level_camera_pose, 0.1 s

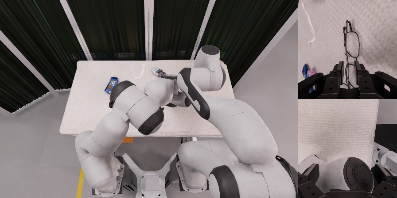R 240 826 477, 0 100 -4, 4 -4 -100, 85. L 55 1075 623, -51 68 53, 47 73 -49, 18. Camera 1122, 0 88 48, 100 0 0
R560707369500600496504496400085 L514769406449568553547573451018

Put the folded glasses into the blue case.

L512769407449568553547574452011
